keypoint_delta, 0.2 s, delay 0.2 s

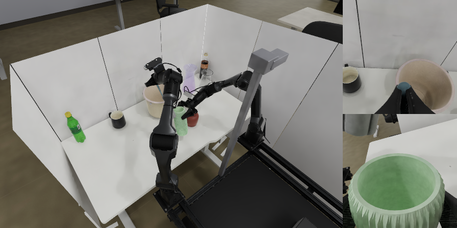R 47 849 810, -75 29 -60, -55 23 80, 72. L -86 595 818, -42 53 74, 81 -16 57, 2. Camera 1049, 0 72 69, 100 0 0

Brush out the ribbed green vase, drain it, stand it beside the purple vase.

R501502502479506531524491465 L537480518501463520506460529
